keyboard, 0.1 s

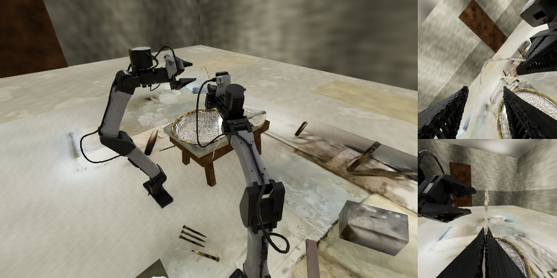R 1 286 775, -43 -22 87, 90 0 44, 2. L -70 240 817, 93 1 37, 24 76 -60, 61. Camera 847, 0 56 83, 100 0 0

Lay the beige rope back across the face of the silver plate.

R> x2 L> d6 r1 w1 x4
